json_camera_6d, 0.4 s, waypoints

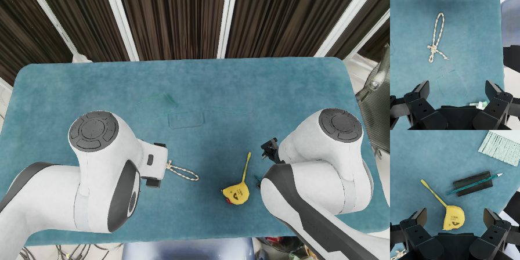R 229 116 708, -3 38 92, 49 81 -32, 85. L -146 119 655, -1 36 93, -12 92 -36, 85. Camera 878, 0 -36 -93
{"right": {"position": [0.229, 0.116, 0.708], "rotation": [0.871, -0.443, 0.212, 0.491, 0.811, -0.320], "gripper": 0.085}, "left": {"position": [-0.146, 0.119, 0.655], "rotation": [0.993, 0.117, -0.035, -0.122, 0.925, -0.361], "gripper": 0.085}}

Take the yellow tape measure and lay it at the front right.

{"right": {"position": [0.233, 0.116, 0.712], "rotation": [0.876, -0.447, 0.184, 0.483, 0.816, -0.317], "gripper": 0.085}, "left": {"position": [-0.146, 0.119, 0.655], "rotation": [0.993, 0.117, -0.035, -0.122, 0.925, -0.361], "gripper": 0.085}}
